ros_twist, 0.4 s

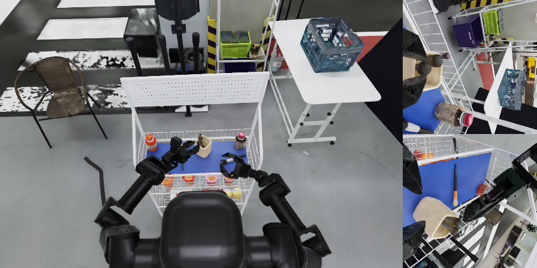R 493 -106 160, 56 73 -40, 81 -37 46, 53. L 612 31 155, 71 -58 -41, -60 -80 8, 23. Camera -97 -11 1277, 57 1 -82, -2 -100 -2

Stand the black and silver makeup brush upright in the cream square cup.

right_twist: {linear: {x: 0.107, y: -0.077, z: -0.141}, angular: {x: -1.44, y: 0.69, z: 0.57}}
right_gripper: {position: 0.054}
left_twist: {linear: {x: -0.279, y: -0.029, z: 0.080}, angular: {x: -0.62, y: -0.53, z: -0.19}}
left_gripper: {position: 0.053}
